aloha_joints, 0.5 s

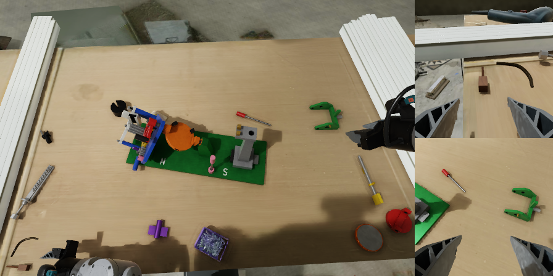R joints -84 53 55 -122 113 12 20, 371 -360 235, 54 19 -82, 34 -94 0, 50. L joints -37 88 87 -133 -29 -5 79, 117 434 38, 11 90 -43, 99 -12 0, 49. Camera 101 15 757, 46 -2 -89, -5 -100 0
[-0.641, 1.532, 1.526, -2.327, -0.502, -0.095, 1.382, 0.60, -1.469, 0.918, 0.961, -2.121, 1.979, 0.214, 0.340, 0.60]

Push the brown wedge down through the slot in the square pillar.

[-0.680, 1.588, 1.430, -2.279, -0.533, -0.053, 1.286, 0.49, -1.469, 0.918, 0.961, -2.121, 1.979, 0.214, 0.340, 0.60]
